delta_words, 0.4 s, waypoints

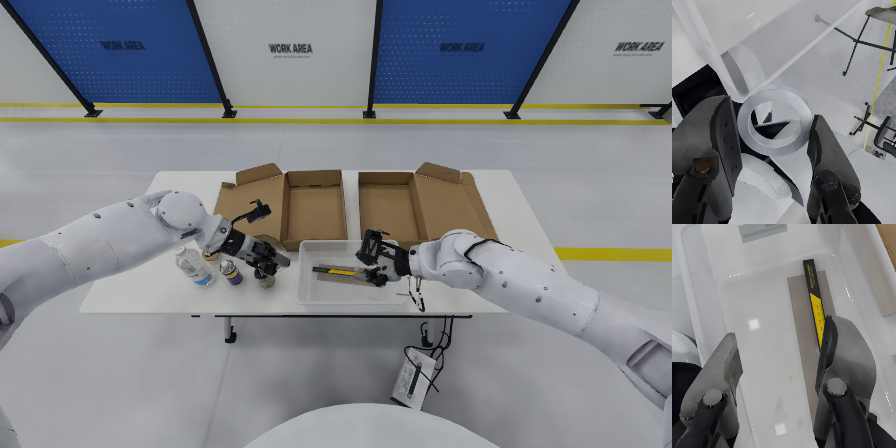R 51 609 307, -80 57 20, 25 1 97, 48. L -138 580 301, 75 66 -8, 64 -74 -19, 43. Camera 772, -1 81 59, 100 1 0

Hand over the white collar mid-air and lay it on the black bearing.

R right 29 down 21 away 38 tipnear 4 ccw 5 tipright 25 close 1 L left 44 down 20 away 16 tipaway 17 cw 10 tipleft 16 close 43
